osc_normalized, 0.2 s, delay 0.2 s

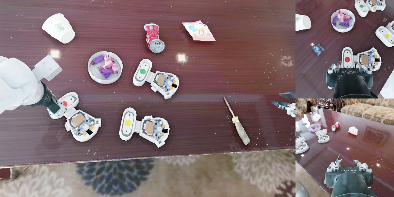R 488 -393 139, 58 40 -71, 57 -82 0, 45. L 523 276 31, 22 -26 -94, -77 -64 0, 42. Camera 156 200 866, 41 -21 -89, -10 -98 19

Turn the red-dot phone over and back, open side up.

[0.000, 0.000, 0.000, 0.000, 0.000, 0.000, 0.10, 0.001, -0.002, 0.003, 0.010, 0.009, -0.008, -0.16]
